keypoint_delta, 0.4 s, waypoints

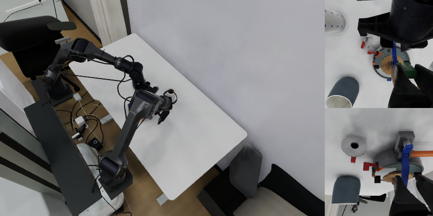R -91 1020 651, -52 79 34, -55 -1 -83, 26. L -105 930 661, 6 100 -5, -54 -1 -84, 21. Camera 1095, 0 84 55, 100 0 0

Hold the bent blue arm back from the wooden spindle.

R490513507503501501504503500 L500500500512500518488500482
